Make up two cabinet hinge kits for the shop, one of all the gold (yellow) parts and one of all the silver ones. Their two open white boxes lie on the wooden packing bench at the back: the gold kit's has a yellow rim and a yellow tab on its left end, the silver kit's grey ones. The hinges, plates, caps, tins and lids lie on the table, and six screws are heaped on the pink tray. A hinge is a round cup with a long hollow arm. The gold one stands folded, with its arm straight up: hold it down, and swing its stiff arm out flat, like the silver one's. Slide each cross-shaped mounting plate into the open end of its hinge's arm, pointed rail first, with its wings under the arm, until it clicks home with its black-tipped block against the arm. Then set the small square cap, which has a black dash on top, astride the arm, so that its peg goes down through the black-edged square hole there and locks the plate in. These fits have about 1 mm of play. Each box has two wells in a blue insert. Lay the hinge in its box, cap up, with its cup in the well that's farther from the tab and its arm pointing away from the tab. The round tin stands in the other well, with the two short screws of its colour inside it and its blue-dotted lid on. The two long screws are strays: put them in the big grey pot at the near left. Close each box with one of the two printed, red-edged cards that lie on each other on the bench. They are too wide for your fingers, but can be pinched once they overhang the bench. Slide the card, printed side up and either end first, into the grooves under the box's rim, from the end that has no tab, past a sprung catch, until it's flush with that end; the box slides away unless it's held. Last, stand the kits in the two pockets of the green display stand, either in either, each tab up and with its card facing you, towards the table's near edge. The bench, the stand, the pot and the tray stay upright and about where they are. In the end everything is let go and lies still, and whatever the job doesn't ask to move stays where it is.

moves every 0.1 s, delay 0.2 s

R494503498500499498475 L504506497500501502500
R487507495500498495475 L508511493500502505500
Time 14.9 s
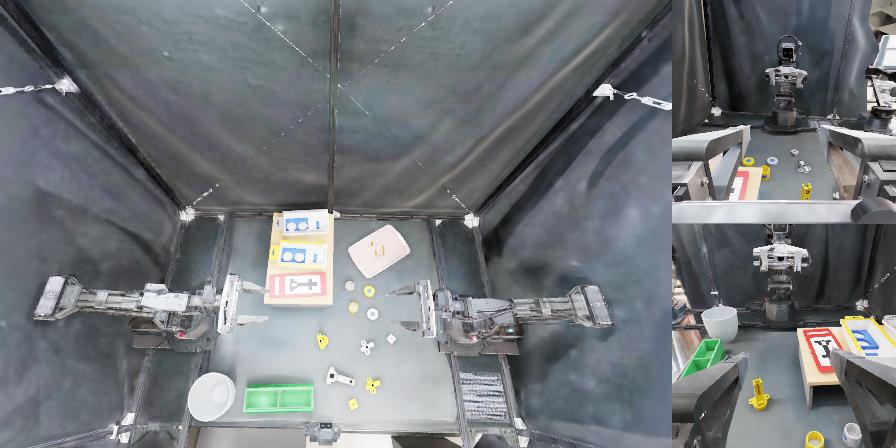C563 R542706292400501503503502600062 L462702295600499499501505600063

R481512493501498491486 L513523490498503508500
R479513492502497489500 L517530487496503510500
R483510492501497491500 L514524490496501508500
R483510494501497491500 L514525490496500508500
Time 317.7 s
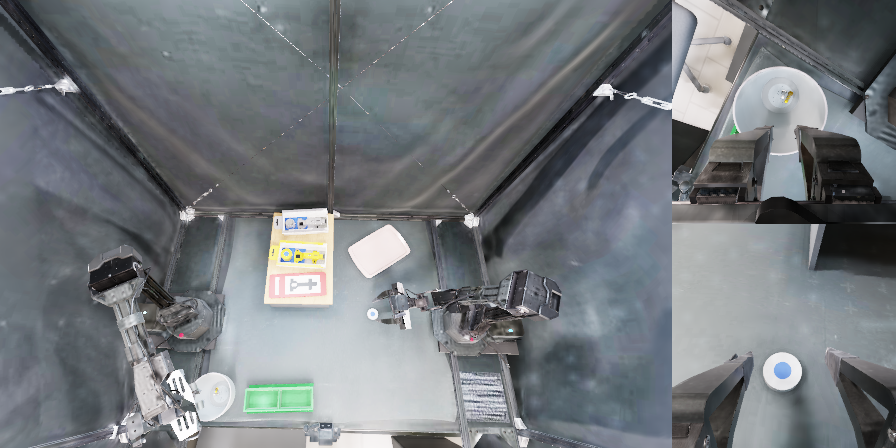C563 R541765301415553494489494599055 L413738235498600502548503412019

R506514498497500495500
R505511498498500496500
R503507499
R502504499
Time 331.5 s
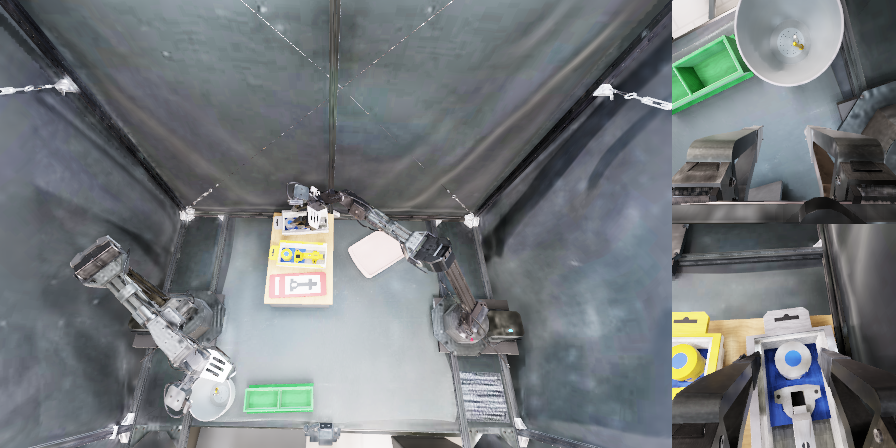C563 R468732374420561501505505600044 L426736258505600494593493463039

R521486481495520503486 L510505522499477500500
R522489480495520505492 L510505522499477500500
R523490479496519506500 L510505522499478500500
R525491479496518508500 L510505523499478501500
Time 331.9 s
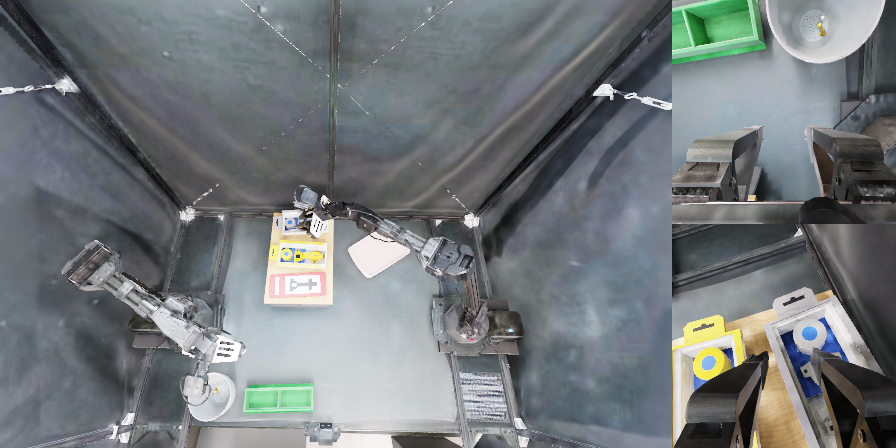C563 R474730368422561515529514595031 L430737266507600493599493491039

R525493478496518509500 L510505523499477501500
R526495477496517512500 L510505522499477501500
R526496476497515513500 L510506522500477501500
R527499475496513515500 L510506522500478502500
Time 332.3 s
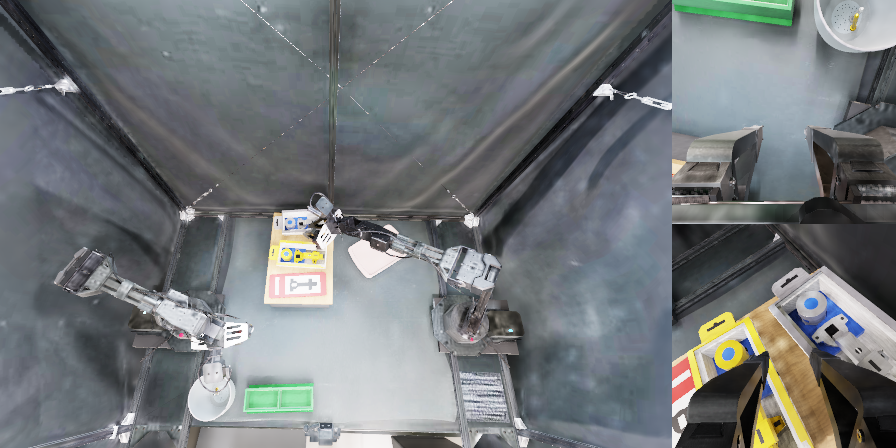C563 R482729360422555530549525583030 L434738274508599494598493519039

R527499475495512516500 L510507522500478502500
R526502477494510517500 L511506523500477502500
R518502484497504512500 L507504515500485501500
R517503481499501511500 L508503515500486501500
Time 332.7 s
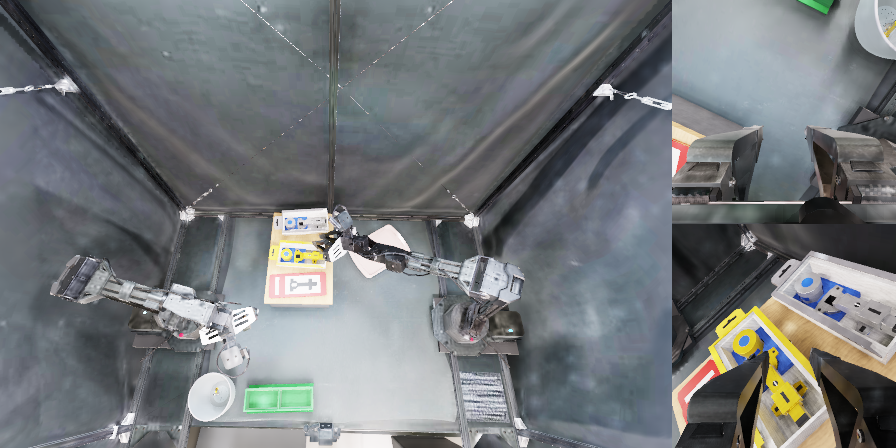C563 R491729351420544541558541570030 L437739282508600496589494545039

R520506477496501513500 L511503518499483501500
R522507473493501517500 L513503522499478502500
R522509473491500517500 L515503524499477501500
R522510474490499516500 L515503523499478501500
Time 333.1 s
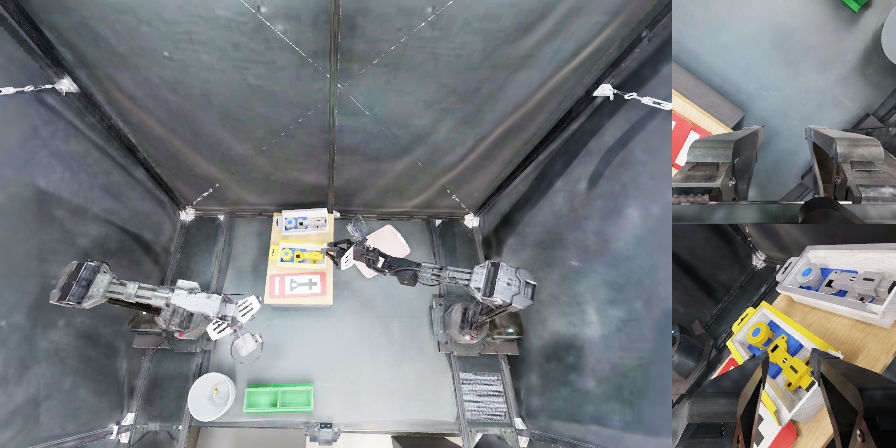C563 R497730345416532543554557563030 L439741288507600497578497563039

R520512474488497515500 L515503524500478501500
R519513473488496515500 L515503525500477501500
R517516475487495513500 L515503526500477501500
R516518475486494512500 L515504527499478501500
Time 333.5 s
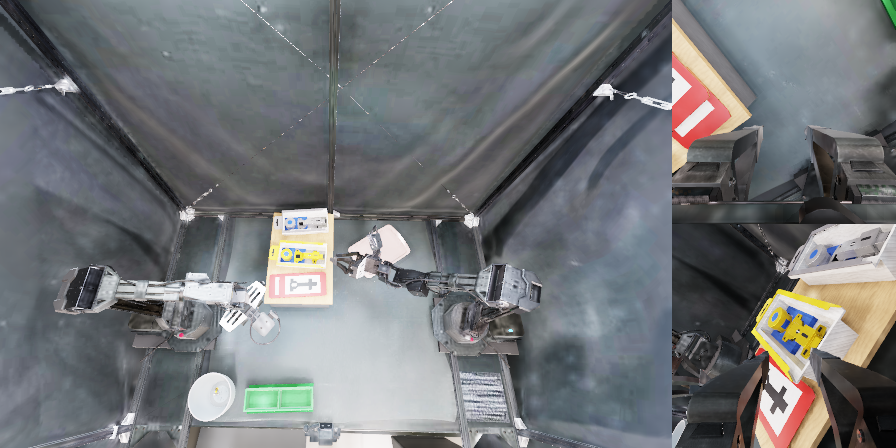C563 R504732337410520540539576551030 L443743297505600498557499582039

R514523477485494510500 L517504527500478501500
R512526478484493508500 L516504528500478501500
R509528480483493507500 L516505528500478501500
R507528483485493506500 L515505527500479501500
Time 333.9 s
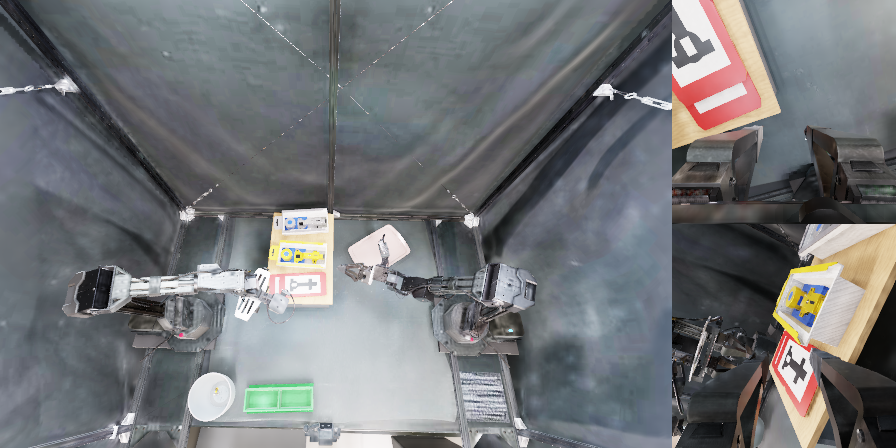C563 R509735329406510532522590536030 L447745306502600498532501595039

R506522489490495503500 L512503520500486500500
R504521492490496502500 L511503517500489500500
R503521494489496502500 L510504515500490500500
R502521494489496502500 L509504514501490500500
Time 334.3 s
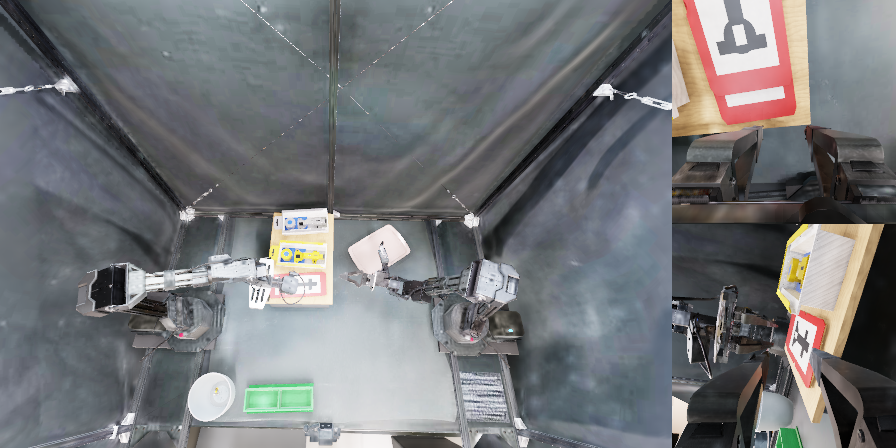C563 R510740324403506524511597521030 L451747313500600498510502599039

R503517496493498501500 L507502511501493500500
R502514498494498501500 L506500508501495500500
R501514498494498501500 L505500506501496500500
R500514498493497502500 L505501506501497500500
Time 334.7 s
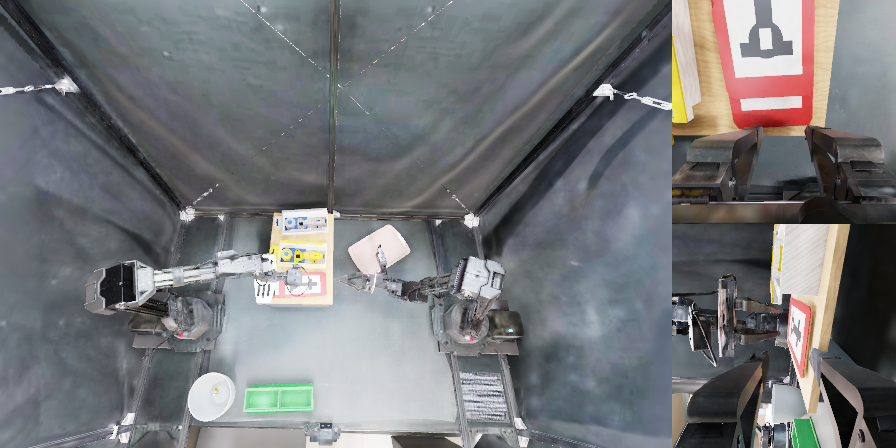C563 R509744323402505520507599509030 L452749317499600497500503600039

R499513499494498502500 L504501505500497499500
R499511500495498502500 L504499505
R499509499495498502500 L503498504
R500508499497498501500 L503498503
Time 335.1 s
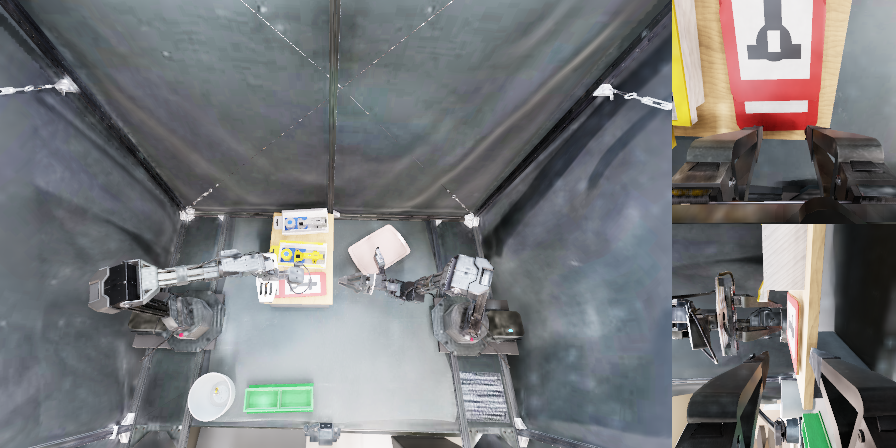C563 R509747322402503518503600501030 L453750318498600497496503600039

R501506500 L503498503
R502505500 L503498503
R503505501 L502498502
R503505501 L502499501
